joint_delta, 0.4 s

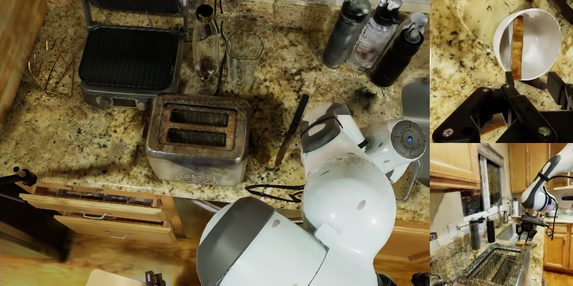R joints -41 15 16 -128 22 156 22, 551 -225 121, 29 12 -95, 87 37 31, 43. Camera 93 -14 1056, 40 11 -91, 26 -97 0

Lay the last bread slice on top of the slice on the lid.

R480493523472546523457499
